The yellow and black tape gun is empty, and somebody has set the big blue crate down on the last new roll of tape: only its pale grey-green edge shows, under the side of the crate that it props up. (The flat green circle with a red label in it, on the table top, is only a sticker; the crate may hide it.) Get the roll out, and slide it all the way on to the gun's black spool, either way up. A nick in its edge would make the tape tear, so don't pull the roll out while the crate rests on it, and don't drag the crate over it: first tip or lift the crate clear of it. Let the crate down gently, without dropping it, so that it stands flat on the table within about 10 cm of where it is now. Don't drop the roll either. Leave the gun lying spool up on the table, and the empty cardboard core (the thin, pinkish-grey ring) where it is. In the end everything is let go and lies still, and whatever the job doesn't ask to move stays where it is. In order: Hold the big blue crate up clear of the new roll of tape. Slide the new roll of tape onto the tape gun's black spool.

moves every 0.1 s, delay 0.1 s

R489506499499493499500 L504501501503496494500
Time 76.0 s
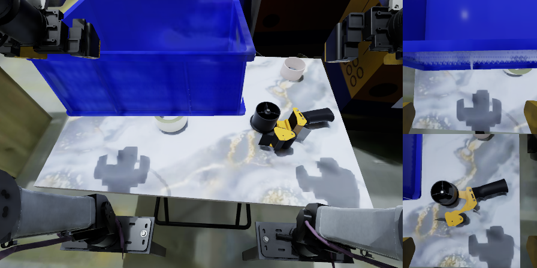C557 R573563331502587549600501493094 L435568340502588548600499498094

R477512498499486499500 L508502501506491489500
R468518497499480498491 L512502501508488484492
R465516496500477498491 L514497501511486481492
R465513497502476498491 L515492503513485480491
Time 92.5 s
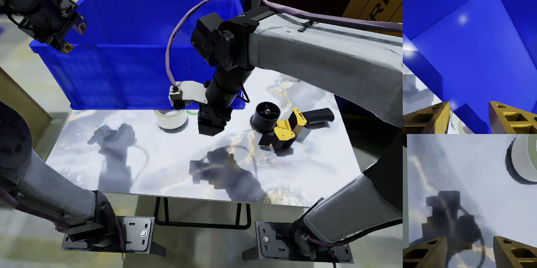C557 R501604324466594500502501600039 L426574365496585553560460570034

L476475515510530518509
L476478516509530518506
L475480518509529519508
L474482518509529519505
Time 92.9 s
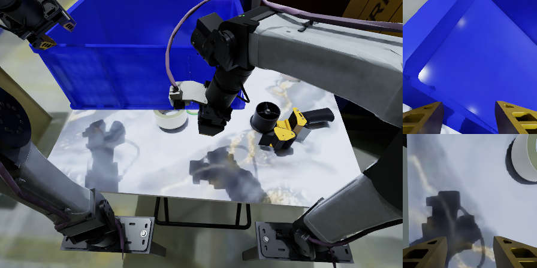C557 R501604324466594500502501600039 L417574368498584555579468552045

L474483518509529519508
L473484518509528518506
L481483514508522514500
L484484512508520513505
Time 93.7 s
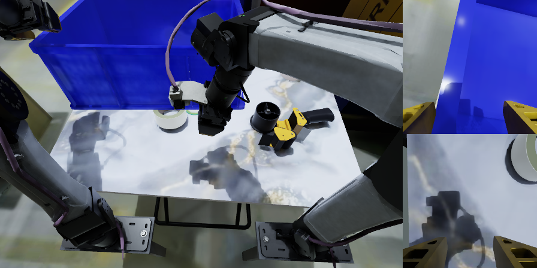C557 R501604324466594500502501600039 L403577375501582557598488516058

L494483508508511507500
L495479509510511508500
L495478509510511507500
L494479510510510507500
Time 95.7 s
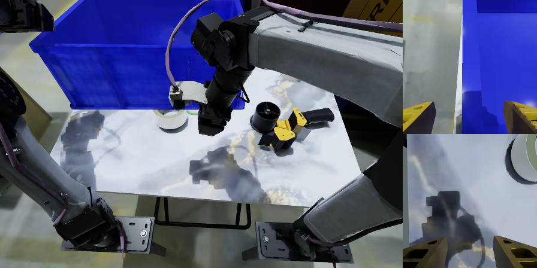C557 R501604324466594500502501600039 L399575378502578563600498499058

L500503499
L500505499
L500505499
L500504500
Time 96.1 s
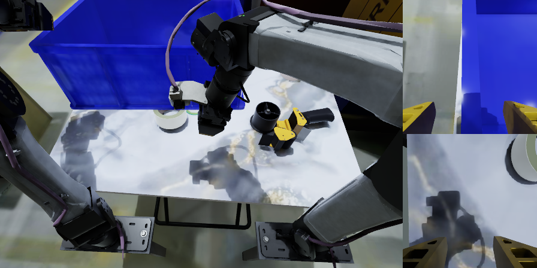C557 R501604324466594500502501600039 L399575378502578563600498499058

hold
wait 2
L500506501500500500495
L500511502500499500495
L500511502
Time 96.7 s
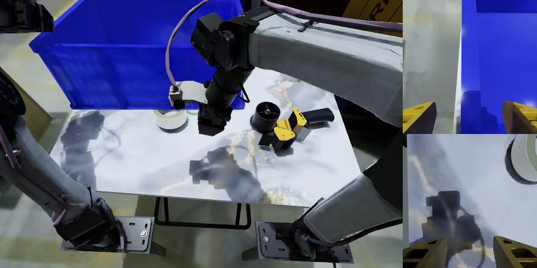C557 R501604324466594500502501600039 L399577378503578562600497499055

L500508502500499501493
L499504503502499502494
L500505503
L500503502
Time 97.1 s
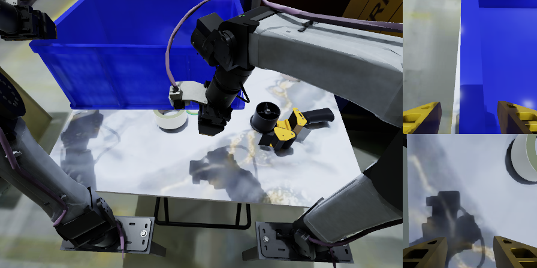C557 R501604324466594500502501600039 L399581378503579561600496500048

L500502503
L500502503
L500502502
L500501502500500501495
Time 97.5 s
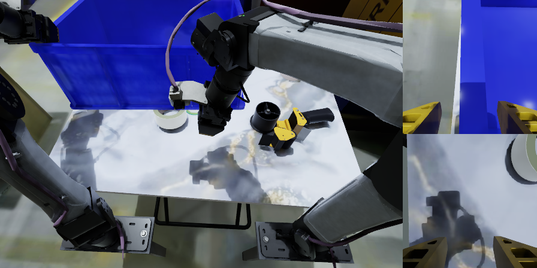C557 R501604324466594500502501600039 L399583378503578562600497500048

L500502501500500501495
L501502501
L501502500
L501502500499500501460
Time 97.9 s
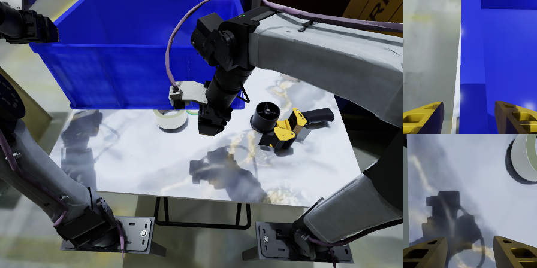C557 R501604324466594500502501600039 L399583379502578563600497500044

L501502499499500501460
L500503498498499501479
L501503498498500500482
L501503499499500500482
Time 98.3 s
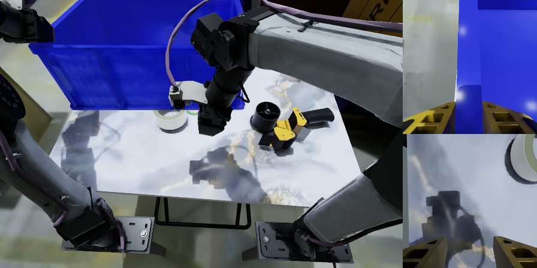C557 R501604324466594500502501600039 L399583379502577563600497500020

L500503499499500500482
L501503499
L501502499
L501502499
L500502498
L500502498
L500502499
L501502499
L501502499
L500502499
L500502499
L500502499
L501502499
L500502499
L500501500
L500499500498500499490
L501498501497500499490
L500496502497500498490
L499495504497500497490
L499495504497499496490
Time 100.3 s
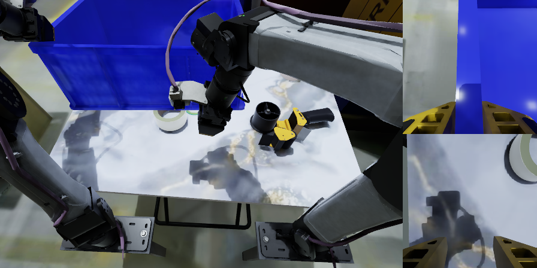C557 R501604324466594500502501600039 L399582379501579562600499499019

L500493505497499495490
L501492505498499495490
L502491505499498494490
L503490505500498494490
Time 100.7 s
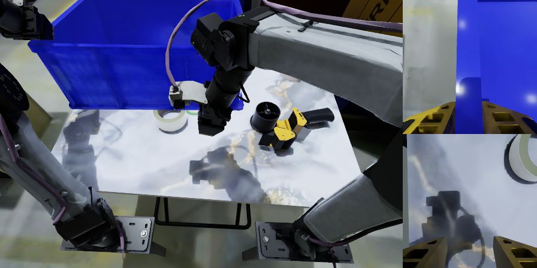C557 R501604324466594500502501600039 L398582380501582558600499498019

L503490504501498494490
L503490504502498494490
L503490504503498494490
L503489505504498494490
